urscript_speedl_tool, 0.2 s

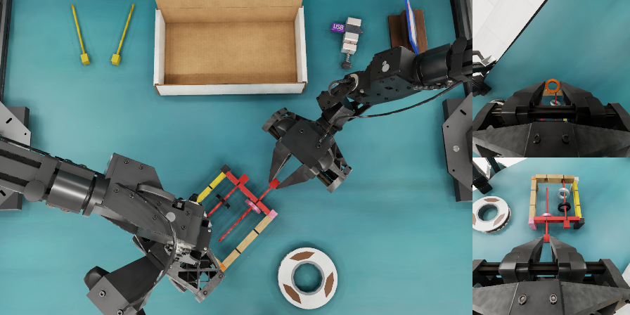R 70 722 116, -53 65 -54, -71 0 70, 11. L -102 671 -14, -21 96 -19, -72 -2 70, 30. Camera 766, 0 98 21, 100 0 0

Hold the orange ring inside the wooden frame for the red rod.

speedl(in_tool([0.000, 0.000, 0.000, 0.00, 0.00, 0.00]), a=5) # right
rq_move(255) # right
speedl(in_tool([-0.049, -0.026, 0.002, 0.01, -0.28, 0.00]), a=5) # left
rq_move(255) # left
